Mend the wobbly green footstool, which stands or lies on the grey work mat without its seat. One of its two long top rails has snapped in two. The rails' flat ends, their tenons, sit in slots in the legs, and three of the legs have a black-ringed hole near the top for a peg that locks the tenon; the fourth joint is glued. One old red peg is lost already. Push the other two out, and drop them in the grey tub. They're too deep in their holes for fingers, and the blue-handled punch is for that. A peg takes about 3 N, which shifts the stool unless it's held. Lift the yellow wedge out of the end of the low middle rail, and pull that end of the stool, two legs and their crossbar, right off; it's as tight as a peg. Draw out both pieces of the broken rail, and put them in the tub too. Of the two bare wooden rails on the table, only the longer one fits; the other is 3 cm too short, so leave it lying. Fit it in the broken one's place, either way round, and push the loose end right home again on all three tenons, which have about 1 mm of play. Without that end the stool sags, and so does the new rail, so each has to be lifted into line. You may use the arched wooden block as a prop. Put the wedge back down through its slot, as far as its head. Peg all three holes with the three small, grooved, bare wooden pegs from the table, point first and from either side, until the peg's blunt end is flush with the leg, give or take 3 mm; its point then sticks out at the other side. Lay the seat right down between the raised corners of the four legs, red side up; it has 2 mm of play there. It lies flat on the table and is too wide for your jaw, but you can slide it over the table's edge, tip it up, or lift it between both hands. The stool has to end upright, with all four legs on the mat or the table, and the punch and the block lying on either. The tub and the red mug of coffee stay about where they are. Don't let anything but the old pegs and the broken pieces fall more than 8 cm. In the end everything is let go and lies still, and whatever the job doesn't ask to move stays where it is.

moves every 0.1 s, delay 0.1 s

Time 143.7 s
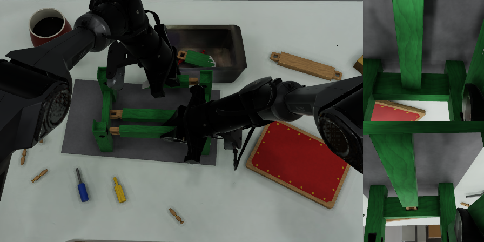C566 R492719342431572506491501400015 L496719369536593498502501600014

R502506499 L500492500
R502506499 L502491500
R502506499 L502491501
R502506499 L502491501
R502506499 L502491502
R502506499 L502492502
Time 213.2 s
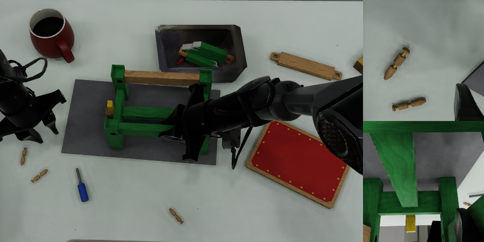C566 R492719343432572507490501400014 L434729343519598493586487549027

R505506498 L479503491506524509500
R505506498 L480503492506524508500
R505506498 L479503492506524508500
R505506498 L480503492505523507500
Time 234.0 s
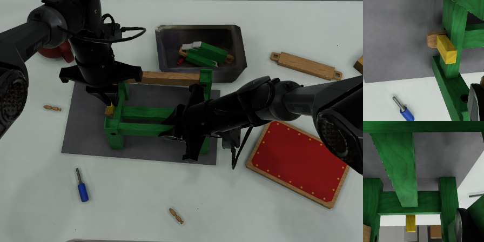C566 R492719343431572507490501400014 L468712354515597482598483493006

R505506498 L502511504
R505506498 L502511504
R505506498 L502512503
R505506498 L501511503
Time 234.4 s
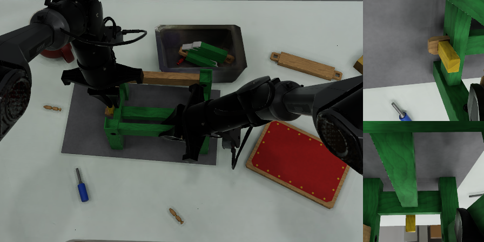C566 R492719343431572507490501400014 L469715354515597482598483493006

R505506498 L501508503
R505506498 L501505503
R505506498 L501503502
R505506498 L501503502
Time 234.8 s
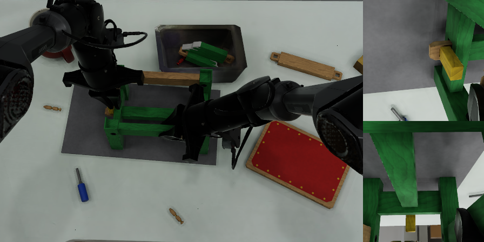C566 R492719343431572507490501400014 L469717355516597483598483493006

R505506498 L501502502
R505506498 L501501502
R505506498
R505506498
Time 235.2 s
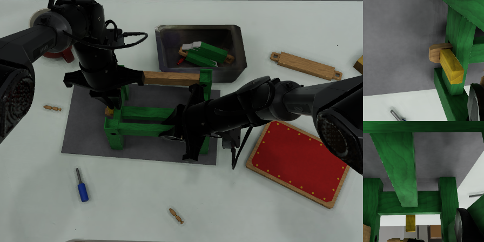C566 R492719343431572507490501400014 L469717355516597483598483494006

R505506498
R505506498
R505506498
R505506498
R505506498
R505506498 L500500502
R505506498 L500500504
R505506498 L500500506
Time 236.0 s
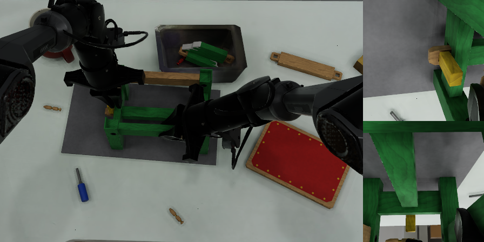C566 R492719343431572507490501400014 L469717356516597483598483493006

R505506498 L500500505
R505506498 L499499504
R505506498 L498499503498500500494
R505506498 L498499501
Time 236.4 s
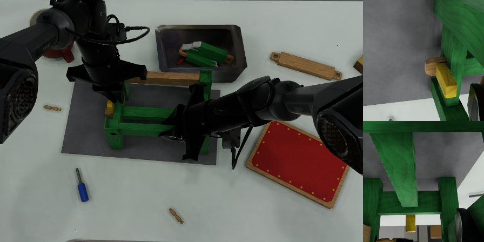C566 R492719343431572507490501400014 L470717358516597485598482493006

R505506498 L497500499
R505506498 L497500499
R505506498 L497500499
R505506498 L497500499
R505506498 L497499499
R505506498 L497500499
R505506498 L498500499
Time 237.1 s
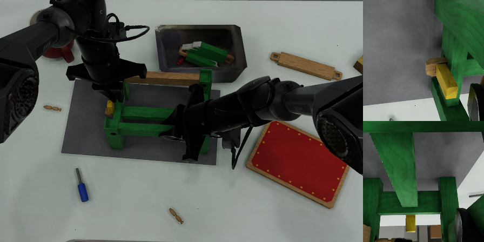C566 R492719343431572507490501400014 L470717359516597484598482493006

R505506498
R505506498
R505506498
R505506498
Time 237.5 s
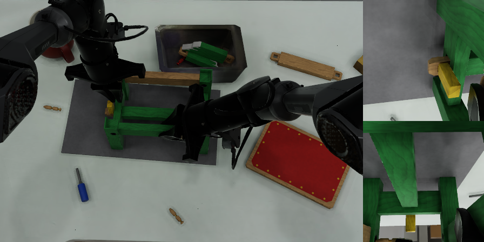C566 R492719343431572507490501400014 L469717359516597483598482494006

R505506498
R505506498 L501500500499501500494
R505506498 L500500499
R505506498
R505506498
R505506498
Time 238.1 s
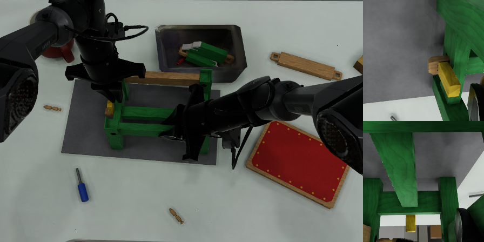C566 R492719343431572507490501400014 L469717358516597482598482493006

R505506498
R505506498
R505506498
R505506498
R505506498
R505506498
R505506498
R505506498
R505506498
R505506498
R505506498 L500500500499500499494
R505506498
R505506498
R505506498
R505506498
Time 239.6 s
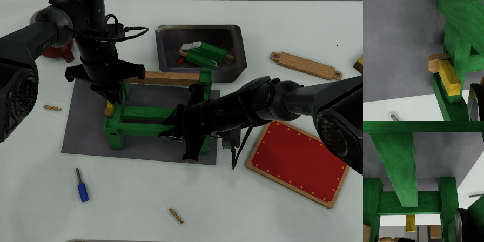C566 R492719343431572507490501400014 L469718358517597481598482493006

R505506498
R505506498
R505506498
R505506498
R505506498
R505506498
R505506498
R505506498
R505506498
R505506498
R505506498 L500502500
R505506498 L500503500
R505506498 L500502502
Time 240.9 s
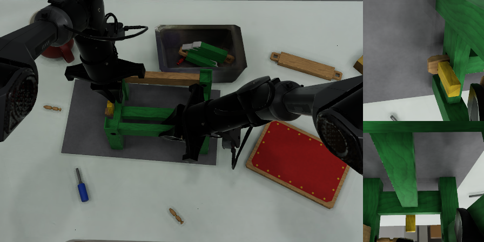C566 R492719343431572507490501400014 L469718358517597481598481493006

R505506498 L501501503
R505506498 L501500504
R505506498 L500500504
R505506498 L500500506
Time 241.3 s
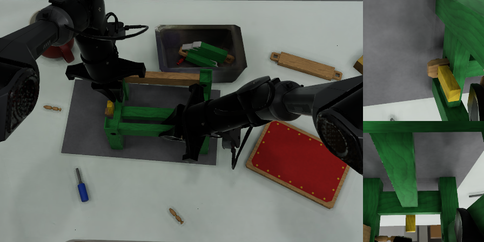C566 R492719343431572507490501400014 L470718359517597481598481493006

R505506498 L500500508
R505506498 L500500510
R505506498 L501500511
R505506498 L501501510
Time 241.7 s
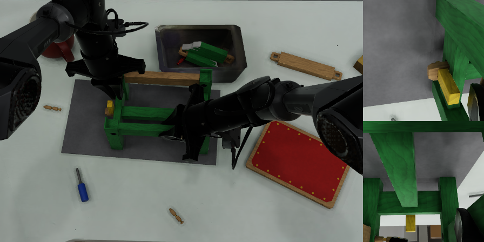C566 R492719343431572507490501400014 L469718360517596479598481493006

R505506498 L501501511
R505506498 L501501514
R505506498 L502501515504500500494
R505506498 L502501514505500500494
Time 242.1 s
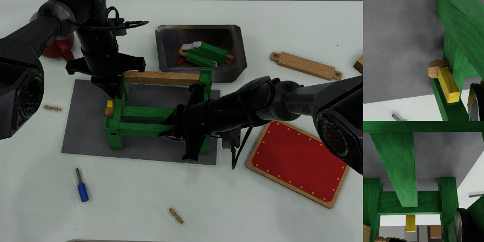C566 R492719343431572507490501400014 L469718361517596476598481493006

R505506498 L501502511504500501494
R505506498 L501501508503500501494
R505506498 L501501507503500501494
R505506498 L501501506503500501494
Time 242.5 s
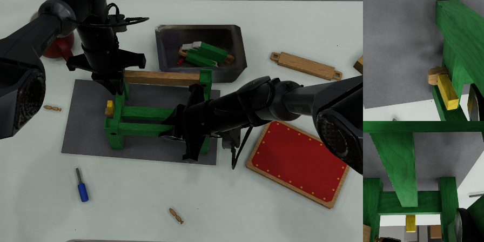C566 R492719343431572507490501400014 L469718363517596477598481493006

R505506498 L501501506503500500494
R505506498 L501501506503500500494
R505506498 L501501506503500500494
R505506498 L501501506503499500494
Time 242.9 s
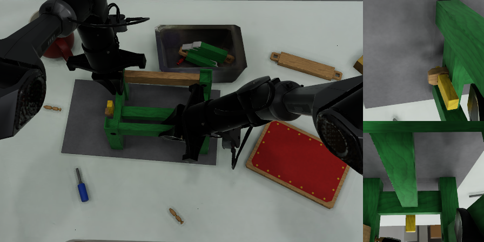C566 R491719343431572507490501400014 L469718363517596477598481493006

R505506498 L501501505
R506506498 L501501504
R505506498 L501501504
R505506498 L501501504
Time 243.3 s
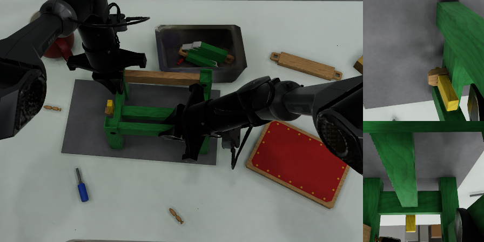C566 R491719343431572508490501401014 L469718363516596477598482493006

R506506498 L501501504
R506506498 L501501504
R505506498 L501501503
R505506498 L501501504
R505506497 L501501504
R505506498 L500501504
R506506498 L501501504
R505506498 L501501503502500500514
R505506498 L501501504502500500510
R506506498 L500501504502500499507
R506507497 L498501503
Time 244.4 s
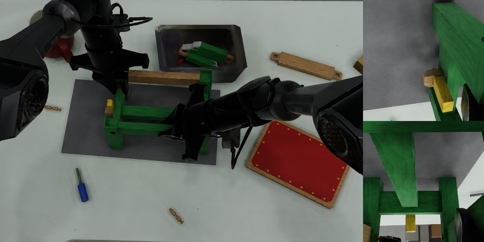C566 R491719343431572508490501401014 L471718363516596478598482493016

R506507497 L497501503
R505506497 L497501503
R506507497 L497501503
R506507497 L497501503
R506507497 L497501498
R506507497 L498501494
R506507497 L498501490
R506507497 L498501487
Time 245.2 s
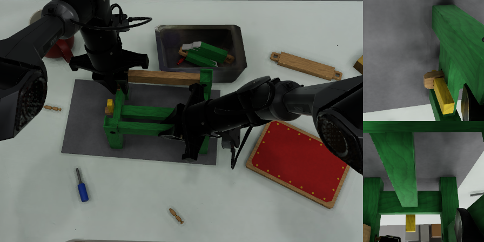C566 R491719343431572508490501401014 L471718363517597481598482493016

R506507497 L498499487
R505506498 L498497485497501500500
R505506498 L498496482496501500500
R505506498 L498495480495501500500
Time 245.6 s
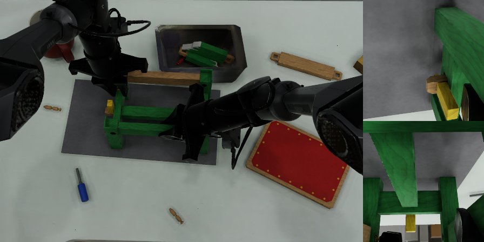C566 R491719343431572508490501401014 L470719363517597484598482493016

R505506498 L499496482500500500500
R505506498 L500496484506499499500
R505506498 L501497487511499499500
R505506498 L501498488512498499500
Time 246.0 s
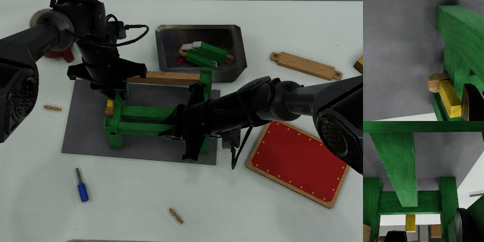C566 R491719343431572508490501401014 L470720361517598492598482493016

R505506498 L501499489515497499500
R505506498 L501499489517497499500
R505506498 L500499489511498499490
R505506498 L500498489503499499490
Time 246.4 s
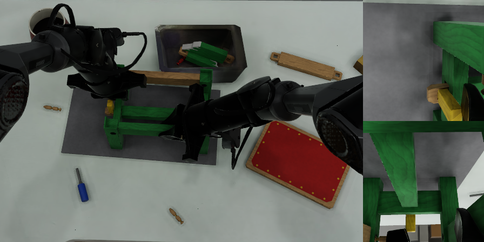C566 R491719343431572508490501401014 L470720362519597515598482491013

R505506498 L499498489
R505506498 L499497488495499500500
R505506498 L499497488495500500500
R505506498 L499497488495500500500
R505506498 L499498488495500500500
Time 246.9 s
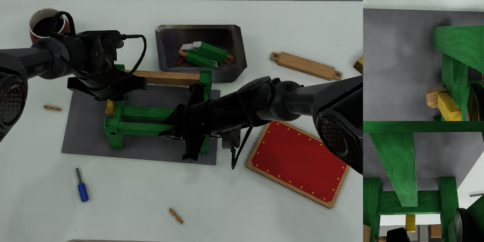C566 R491719343431572508490501401014 L470720362519596518598482491006

R505506498 L499498490496500500500
R505506498 L499499492497500500500
R505506499 L500500494
R506506499498502498490 L501500497
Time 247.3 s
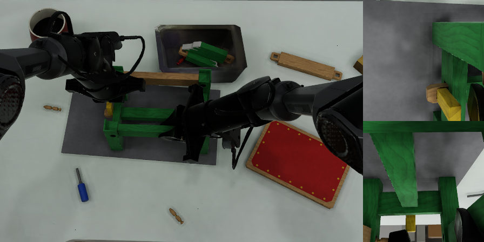C566 R491719342431572507492502400014 L470720360519597516598482492006

R506506499498502498490
R506506500498502498490
R506506500498502498490
R505506500498502498490
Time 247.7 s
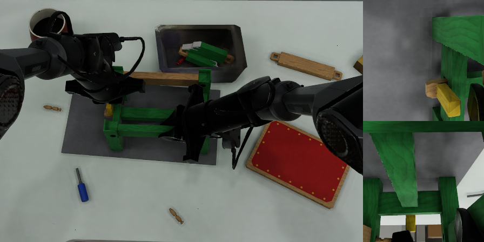C566 R491719342431572507492501400014 L470719359519597515598482493006

R505506500498502498490
R505506500498502499490
R505506500498502499490
R506506500498502498490
R506506499 L500500500500500500494
R506506499498502498490 L500500500500500500494
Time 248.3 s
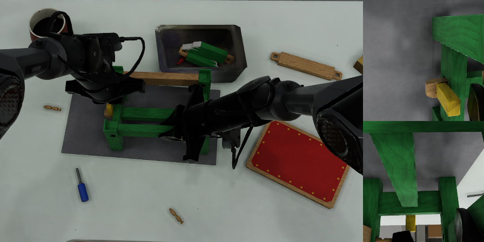C566 R491719342431572507492501400014 L470719359519597515598482492006

R505506499498502499490 L500500500500500500495
R505506499498502498490
R505506499
R505506499
R505506500498502499490
R505506500498502499490
R505506500
R505506499
R505506499
R505506499
R505506499
R505506499
R505506499
R505506499
R505506499
R505506499
R505506499 L498500501
R505506499 L497501502
R505506499 L496501503
R505506499 L496501504
R505506499 L496500506
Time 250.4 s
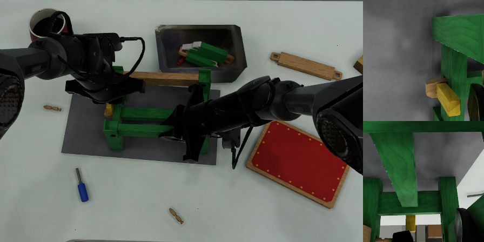C566 R491719342431572507492501400014 L470719359519597515598482492006

R505506499 L496500509
R505506499 L496500511
R505506499 L496500513
R505506499 L496500514
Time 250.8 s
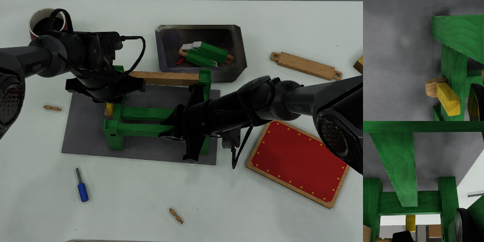C566 R491719342431572507491501400014 L470720359519597513598482491006

R505506499 L496500516
R505506499 L496499517503498500495
R505506499 L495499518503498500495
R505506499 L496499520504498500495
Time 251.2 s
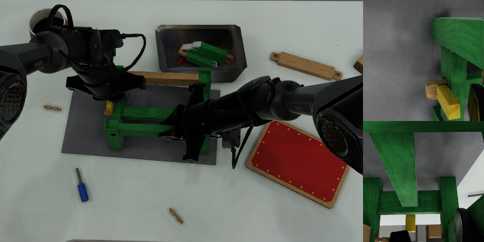C566 R491719342431572507491501400014 L470720360519598511598482491006

R505506499 L496499523504498499495
R505506498 L496499522505498499495
R505506498 L496500521506497499495
R506506497 L496500520507497499495
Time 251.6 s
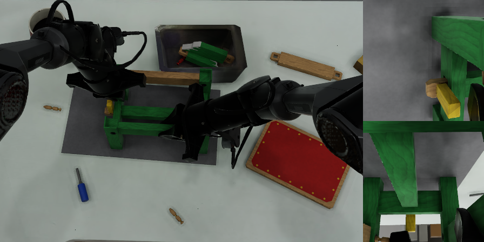C566 R491719343431572507490501400014 L470719361519598508598482491006

R505506497 L496500520507497499495
R506506497 L496500520507497499495
R506506497 L496500520507497499495
R505506497 L497500519506497499495
R505505498 L497500518506497499495
R504505497 L497500516506497499495
R504504497 L496500515506497500495
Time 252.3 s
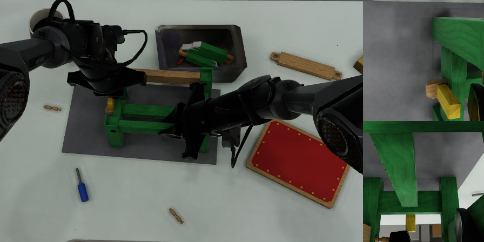C566 R492719344431572508489501401014 L470720362519598509598482491006

R503504497 L496499513505498500495
R503504496 L496499512504498500495
R502504495 L496499511504498500495
R502504495 L496499511504498500495
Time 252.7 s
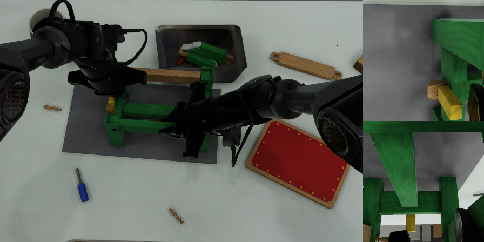C566 R492719344431572508489501401014 L471720363519598510598482491006

R502504495 L496499511504498500495
R502504495 L496499511504498500495
R502504495 L496499511504498500495
R502504495 L496499511504498500495
R502504495 L496499511504498500495
R502504495 L496499511504498500495
R502504495 L496499511504498500495
R502504495 L496499509503502500495
R502504495 L497500507502506500495
R502504495 L497500506502509500495
R502504495 L498500501500511500495
R502504495 L499500496498507500495
R502504495 L498499496497504500495
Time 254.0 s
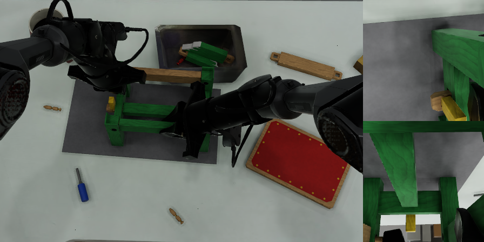C566 R492719344431572509489501401014 L470720365521597512597482482006

R501504493 L498499498
R500504491499497499490 L498499500
R500504490499497499490 L499499502
R499504489499496499490 L499499504
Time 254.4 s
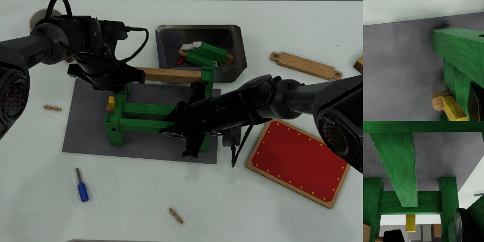C566 R492719344431572509488501401014 L470720365521597510596481480006

R499504488499496499490 L499499506
R499504488499496499490 L499499508
R499504487499495499490 L499499510
R499504487499495499490 L499499512
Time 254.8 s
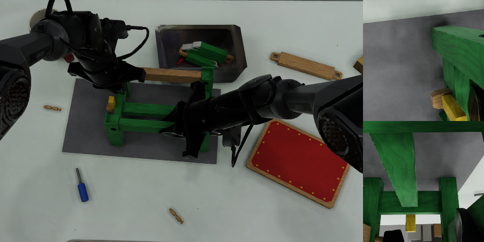C566 R492719344431572509488501401014 L470720365521598506596481480006

R499504487499495499490 L499499512503499500495
R499505486499495499490 L498499510503499500495
R500505488499496499490 L499499508504499500495
R502504491499497499490 L499499506504500500495
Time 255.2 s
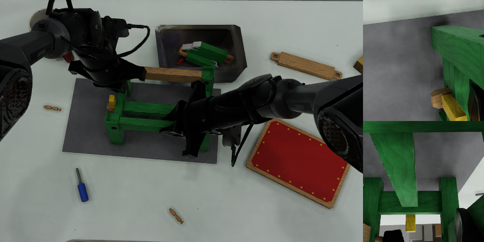C566 R492719345431572509487500401014 L471720365521598505596481480006

R503504494499498499490 L500499505504500500495
R503504495 L500500504504500500495
R502504493 L500499504503499500495
R502504493 L499499504
R502504493 L499499504
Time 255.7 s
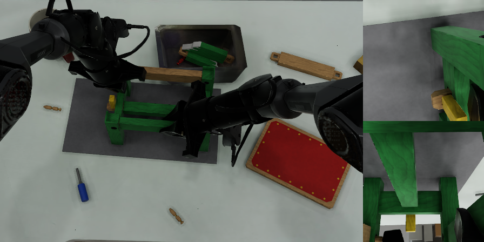C566 R492719345431572509488501401014 L471720366521598506596481480006

R502504493 L499499504
R502504493 L499499504
R501504493 L499499504
R501504493 L499499504
R501504493 L499499504
R501504493 L499499504
R501504493 L499499504
R501504493 L499499504
R501504493 L499499504
R501504493 L499499504
R501504493 L499499502
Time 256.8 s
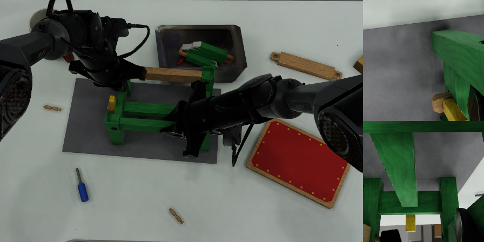C566 R492719345431572509488501401014 L471720367521597508596481480006

R501503494
R501503494 L499499498
R501504494 L500499498
R501503494 L500499498
R501503494 L500499498
R501503494 L499499498
R501503494 L500499498
R501503494 L500499498
R501503494 L500499498
R501503494 L499499498499500500514
R501503494 L500499498499501500509
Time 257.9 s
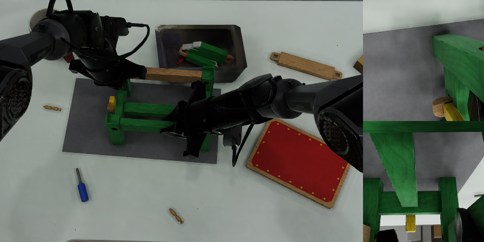C566 R492719344431572509488501401014 L471720367521597509596481480007

R501503494 L500499499500501500505
R501503494
R501503494
R501503494
